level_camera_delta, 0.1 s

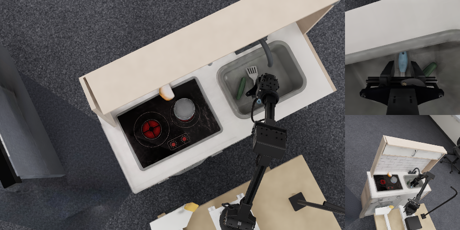R 294 1464 247, 1 100 1, -98 1 -22, 35. Camera 1498, 1 99 12, 100 -1 0

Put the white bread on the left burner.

R500460500499500500501
